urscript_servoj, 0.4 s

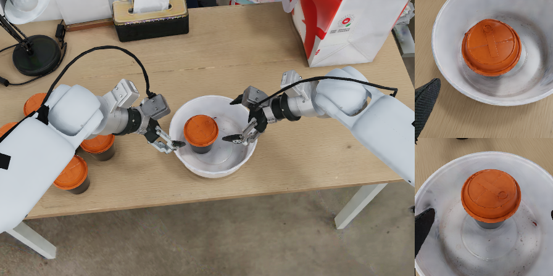R joints 31 47 -66 74 65 -25 -43, 634 -53 159, 25 72 -65, 94 -33 -1, 97. L joints -53 -55 99 -74 -84 22 43, 632 69 161, 22 -60 -77, -94 -35 0, 97. Camera 175 54 1004, 44 -6 -89, -13 -99 0
servoj([0.5328, 0.8157, -1.1558, 1.2865, 1.1361, -0.4442, -0.7540]) # right
rq_move(1) # right
servoj([-0.9296, -0.9602, 1.7233, -1.2862, -1.4578, 0.3765, 0.7426]) # left
rq_move(1) # left

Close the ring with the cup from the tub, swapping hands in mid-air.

servoj([0.5373, 0.8144, -1.1509, 1.2869, 1.1375, -0.4421, -0.7550]) # right
servoj([-0.9344, -0.9584, 1.7219, -1.2877, -1.4578, 0.3765, 0.7426]) # left
